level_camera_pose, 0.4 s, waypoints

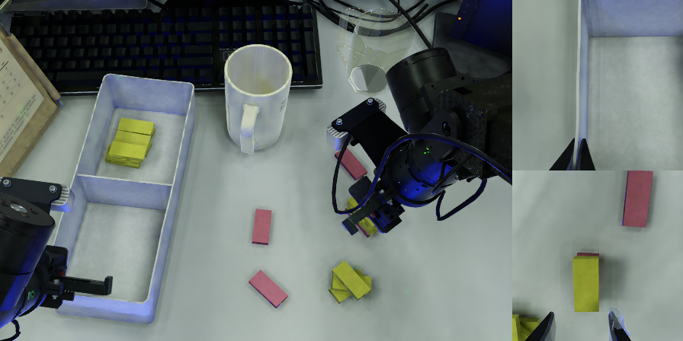R 173 643 343, -15 97 18, 79 1 61, 33. L -196 651 264, 7 83 56, 99 0 -13, 2. Camera 711, 4 86 51, 100 -4 0
R543661336485597518579501561033 L451663316507583556599500487002

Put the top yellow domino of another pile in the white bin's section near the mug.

R542668338485597518578501562035 L451663316507583556599500487000
